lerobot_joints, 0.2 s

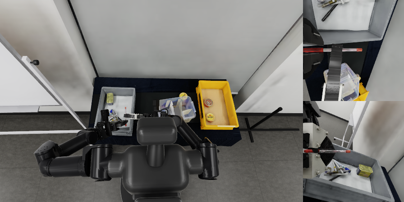R joints -15 -20 37 -99 -85 44 -13, 414 187 220, 29 84 -46, 30 -54 -79, 7. L joints -9 75 -52 -117 94 7 10, 374 192 210, 54 -51 -67, -18 -84 51, 18. Camera -124 36 1492, 46 -3 -89, -2 -100 2
{"right_j1.pos": -15.3, "right_j2.pos": -20.0, "right_j3.pos": 37.4, "right_j4.pos": -98.9, "right_j5.pos": -84.7, "right_j6.pos": 44.3, "right_j7.pos": -13.2, "right_grip.pos": 9, "left_j1.pos": -9.0, "left_j2.pos": 74.7, "left_j3.pos": -52.4, "left_j4.pos": -117.2, "left_j5.pos": 93.6, "left_j6.pos": 7.2, "left_j7.pos": 9.7, "left_grip.pos": 22}

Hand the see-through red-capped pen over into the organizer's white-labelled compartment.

{"right_j1.pos": -15.3, "right_j2.pos": -20.2, "right_j3.pos": 37.2, "right_j4.pos": -98.8, "right_j5.pos": -84.6, "right_j6.pos": 44.1, "right_j7.pos": -13.5, "right_grip.pos": 0, "left_j1.pos": -8.6, "left_j2.pos": 75.9, "left_j3.pos": -52.5, "left_j4.pos": -118.0, "left_j5.pos": 94.1, "left_j6.pos": 6.4, "left_j7.pos": 9.2, "left_grip.pos": 29}
